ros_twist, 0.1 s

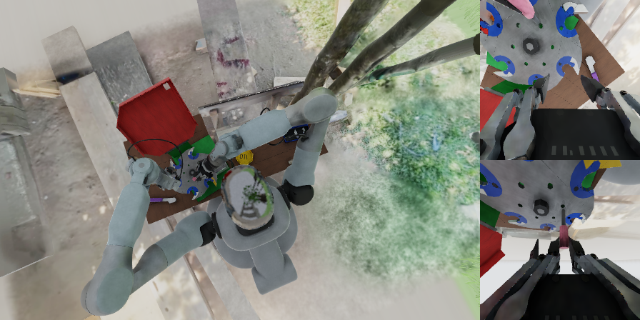R 216 188 619, -13 70 -71, -98 -19 0, 16. L 255 292 604, -1 -1 -100, -63 78 0, 59. Camera 51 23 1626, 17 -7 -98, -37 -93 0

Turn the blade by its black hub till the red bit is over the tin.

right_twist: {linear: {x: -0.001, y: 0.007, z: -0.006}, angular: {x: 0.00, y: 0.00, z: 0.00}}
right_gripper: {position: 0.000}
left_twist: {linear: {x: -0.002, y: 0.020, z: 0.000}, angular: {x: 0.03, y: -0.01, z: 0.03}}
left_gripper: {position: 0.060}
